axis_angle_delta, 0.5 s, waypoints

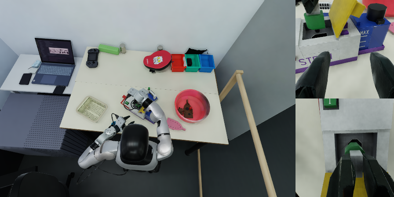R 347 39 124, 13 26 -96, 85 -52 -2, 12. L 223 71 111, 68 -69 -25, -71 -71 1, 42. Camera -127 -45 1083, 47 1 -88, 6 -100 2

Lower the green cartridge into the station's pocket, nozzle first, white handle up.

right position: 0.2 -0.3 -0.1; rotation: -0.80 -0.49 0.34 1.7; gripper: 0.0
left position: 0.1 0.1 -0.1; rotation: 0.42 0.64 0.65 0.2; gripper: 4.3
